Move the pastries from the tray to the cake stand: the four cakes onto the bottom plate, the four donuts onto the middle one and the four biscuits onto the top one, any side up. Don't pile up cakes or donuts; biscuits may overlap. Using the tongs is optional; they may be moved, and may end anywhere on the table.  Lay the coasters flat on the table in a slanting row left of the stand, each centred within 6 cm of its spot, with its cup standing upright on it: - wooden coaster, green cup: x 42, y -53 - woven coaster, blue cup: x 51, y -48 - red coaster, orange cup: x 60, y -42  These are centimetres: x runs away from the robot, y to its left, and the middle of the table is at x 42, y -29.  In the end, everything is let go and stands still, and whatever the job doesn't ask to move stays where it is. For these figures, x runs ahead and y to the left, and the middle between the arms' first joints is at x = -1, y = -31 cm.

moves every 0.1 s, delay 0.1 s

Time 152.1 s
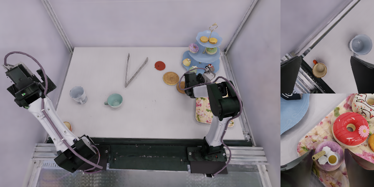C560 R597731392574542553558501419051 L381665346446562557573501568086

R503507492498501498480
R503507492498501498480
R503507492
R503507492
R503486492
R502465493498500499490
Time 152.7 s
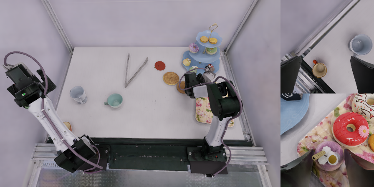C560 R597731392574541553558501419051 L381665346446562557573501568086

R501447495498496500490
R500431500500493501490
R501442506501480501490
R502465508499468500490
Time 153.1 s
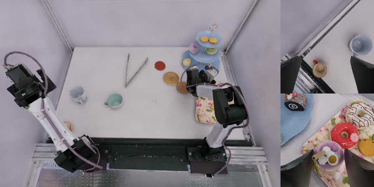C560 R597715391572539557561503421051 L381665346446562557573501568086

R502489507497459498490
R500499511498454497490
R493494520503449498490
R488486526507446499490
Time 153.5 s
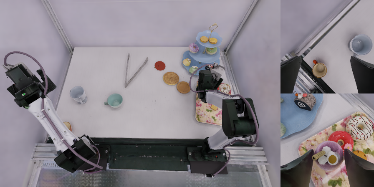C560 R602717388551545573583498444051 L381665346446562557573501568086

R486482530510444499490
R483481533511443499490
R480488545510454498490
R478498555508466498490
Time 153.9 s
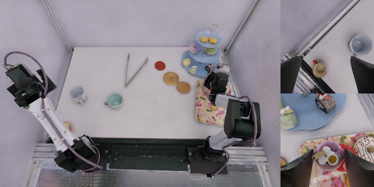C560 R606717394518543588598501479051 L381665346446562557573501568086

R479497563508477498490
R482491563509484499490
R488485554510489499490
R491484547509492499490
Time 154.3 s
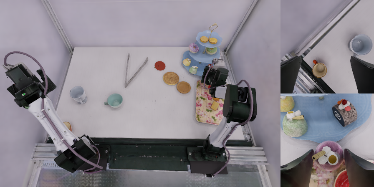C560 R603723410506543590600501493051 L381665346446562557573501568086

R492490535508493499490
R492496527507493499490
R493494518507494499490
R494490514507494499490
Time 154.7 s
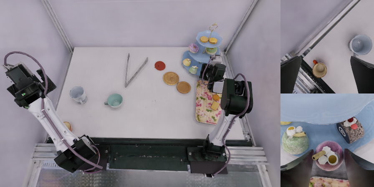C560 R603727416505543590600501494051 L381665346446562557573501568086

R494482513508494499490
R494482512507494499490
R494483511506495499490
R494483511506494499490
